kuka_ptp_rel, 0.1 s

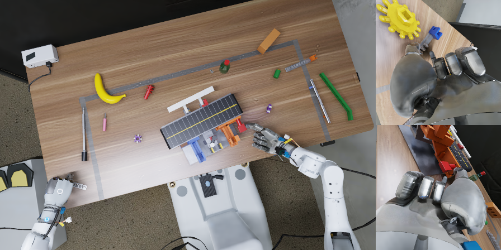R joints -79 -16 18 -119 94 -60 -40, 438 -182 70, 58 81 6, 2 -9 100, 29, tips -62 -145 230, -60 -182 229, -28 -145 132, -7 -147 129, 13 -153 122. L joints 73 67 -12 -60 90 -39 36, 423 629 23, 29 44 -85, 92 -36 13, 35, tips -69 145 218, -69 190 220, -33 152 123, -12 154 120, 8 159 113. Camera 404 98 1133, 10 -3 -99, -28 -96 0

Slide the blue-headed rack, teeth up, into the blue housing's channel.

R: GRIP(31.5)
L: PTP_REL {A1 -1.42, A2 -0.15, A3 1.27, A4 1.08, A5 0.72, A6 0.00, A7 0.69}
L: GRIP(37.6)
